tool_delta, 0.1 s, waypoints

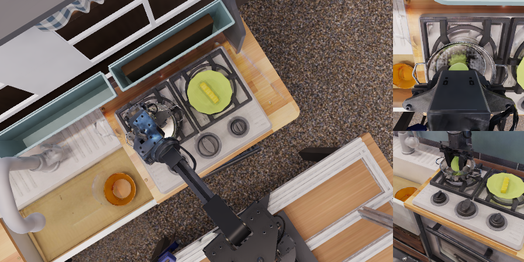R -94 822 44, 1 100 1, 85 -1 53, 30. Camera 874, 0 100 4, 100 0 0

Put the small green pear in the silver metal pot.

R499501507499498499490
